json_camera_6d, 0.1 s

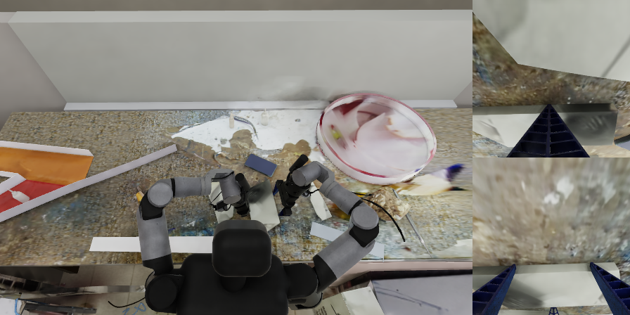R 190 221 1225, -26 56 78, 14 83 -55, 103. L 52 237 1213, 24 48 84, -17 -83 53, 0. Camera 1160, 0 -55 -84
{"right": {"position": [0.190, 0.221, 1.225], "rotation": [0.955, 0.028, 0.296, 0.145, 0.826, -0.545], "gripper": 0.103}, "left": {"position": [0.052, 0.237, 1.213], "rotation": [-0.955, 0.272, 0.117, -0.172, -0.832, 0.528], "gripper": 0.000}}

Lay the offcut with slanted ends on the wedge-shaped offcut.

{"right": {"position": [0.179, 0.220, 1.222], "rotation": [0.952, 0.023, 0.304, 0.153, 0.827, -0.541], "gripper": 0.103}, "left": {"position": [0.064, 0.234, 1.210], "rotation": [-0.953, 0.278, 0.123, -0.173, -0.828, 0.533], "gripper": 0.000}}
